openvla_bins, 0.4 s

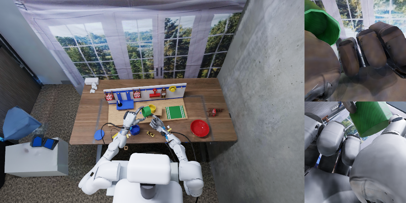R -12 115 1314, -69 -51 -51, 50 17 -85, 79, tips -66 -113 244, -65 -206 244, -21 -128 155, -1 -126 152, 16 -134 143. L -73 89 1289, 59 -34 73, -18 -94 -29, 76, tips -83 130 217, -84 222 215, -33 154 119, -11 157 116, 4 170 108. Camera 1381, 0 -55 -83

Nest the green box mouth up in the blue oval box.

171 119 129 138 162 123 217 128 128 128 128 128 128 128 128 128 128 128 128 128 128 128 118 140 139 127 107 163 93 128 128 128 128 128 128 128 128 128 128 128 128 128 128 128
